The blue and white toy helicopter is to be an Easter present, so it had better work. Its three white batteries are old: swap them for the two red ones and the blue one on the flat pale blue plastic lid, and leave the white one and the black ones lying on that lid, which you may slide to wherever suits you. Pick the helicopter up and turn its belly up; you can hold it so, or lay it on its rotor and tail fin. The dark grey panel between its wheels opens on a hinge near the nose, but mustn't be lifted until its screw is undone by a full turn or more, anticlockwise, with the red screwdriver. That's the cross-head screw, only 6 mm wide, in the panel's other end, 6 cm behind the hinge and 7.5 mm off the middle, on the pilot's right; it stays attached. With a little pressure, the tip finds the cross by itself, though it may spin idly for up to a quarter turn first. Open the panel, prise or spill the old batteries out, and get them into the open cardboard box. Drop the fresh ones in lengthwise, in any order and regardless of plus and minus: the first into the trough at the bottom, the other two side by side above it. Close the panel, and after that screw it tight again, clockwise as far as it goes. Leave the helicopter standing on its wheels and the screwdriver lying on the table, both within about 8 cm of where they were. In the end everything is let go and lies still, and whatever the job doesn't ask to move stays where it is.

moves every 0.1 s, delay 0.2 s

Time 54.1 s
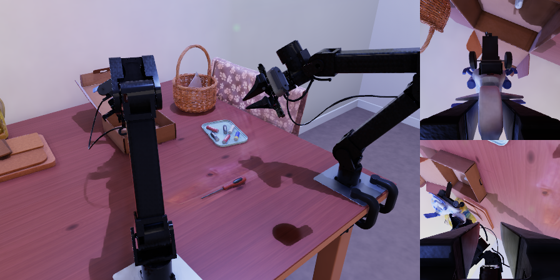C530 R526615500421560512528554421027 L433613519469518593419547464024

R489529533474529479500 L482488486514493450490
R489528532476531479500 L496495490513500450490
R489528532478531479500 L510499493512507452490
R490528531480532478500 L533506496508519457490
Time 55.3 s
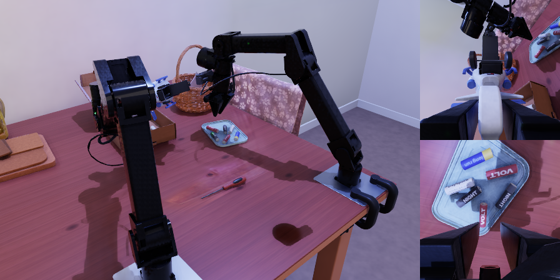C530 R506643537494600502437498422027 L460612502553510584535588467024

R501515503499502495500 L520503473492518487490
R502509501499501496500 L509502486495509493490
R503506500499500497500 L503502493496504497490
R504505499499500497500 L501502497
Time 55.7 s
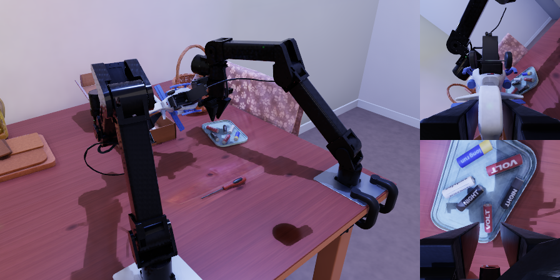C530 R505647539498600501433499426027 L469613492573505569540578452024

R504504499 L501501498
R504504499 L500499498
R504505499 L500499498
R503504500
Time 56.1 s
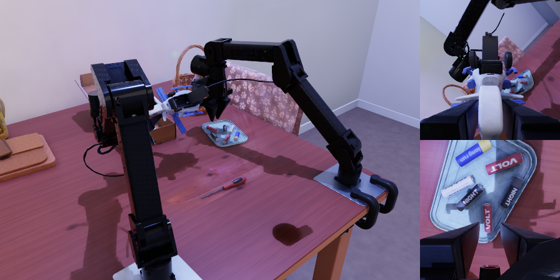C530 R505647539498600500433499426027 L469614491574506567540576449024

R502502500
hold
hold
hold
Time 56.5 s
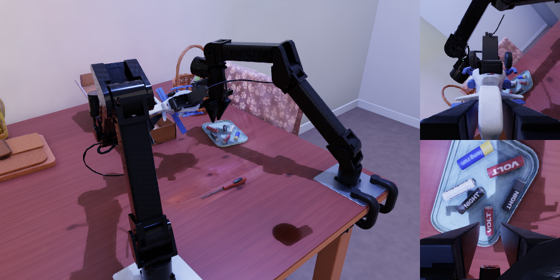C530 R506648539500600500433500426027 L469613491574506567540576449024

R499504501 L504505501498498498490
R497508503 L508510503496496495490
R494514506 L518520505490491489490
R491518508 L525528505485487483490
R492519508 L530528500483484476490
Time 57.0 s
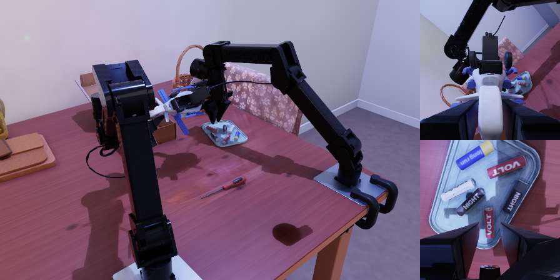C530 R506650539501600499433500426027 L472616491573505569544573447024

R494517506 L530524495483483471490
R497510504 L523512490487484471490
R499506502 L517504487491486472490
R499503501501499500480 L508498491495490481490
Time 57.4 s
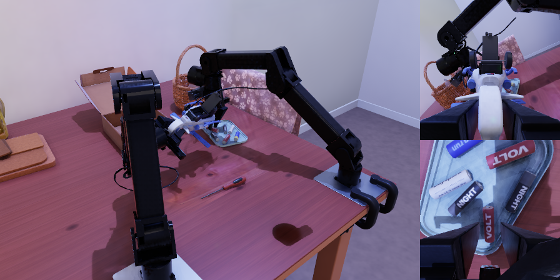C530 R503658541501600499433500426027 L486628489560502580573540444024

R499501501501499500480 L503497495498493488490
R499500501501499501489 L498498498499495494490
R499500500500499501494 L498499499500497496490
R498500500500500501494 L498500500
